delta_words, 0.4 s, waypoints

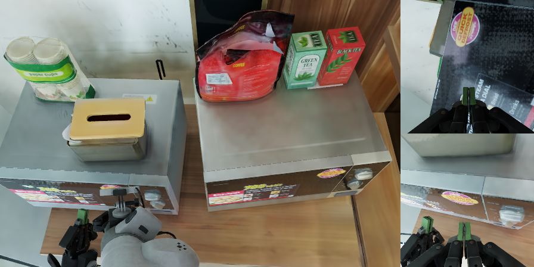R -254 847 251, -31 70 64, 95 23 20, 0. L -386 940 264, 19 -49 85, 33 85 41, 0. Camera 1122, -5 88 48, 100 6 0

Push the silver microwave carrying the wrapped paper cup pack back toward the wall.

R right 52 up 3 away 6 tipaway 3 cw 6 tipright 7 open 1 L right 73 up 1 tipnear 4 cw 1 tipleft 8 open 1
